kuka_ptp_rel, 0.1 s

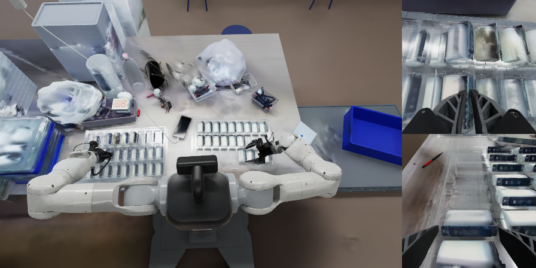R joints -51 -12 13 -83 39 -25 57, 303 -283 40, 3 76 -64, 100 -4 0, 78. L joints 80 17 -31 -97 -101 8 -10, 326 519 83, 53 -7 -84, 2 -100 9, 6. Camera -164 -14 1232, 46 0 -89, -3 -100 -2

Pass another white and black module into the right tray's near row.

R: PTP_REL {A1 0.28, A2 0.63, A3 0.23, A4 -0.42, A5 0.39, A6 0.14, A7 0.61}
R: GRIP(79.6)
L: PTP_REL {A1 -0.15, A2 0.57, A3 0.07, A4 -0.50, A5 -0.29, A6 0.00, A7 -0.01}
L: GRIP(0.0)
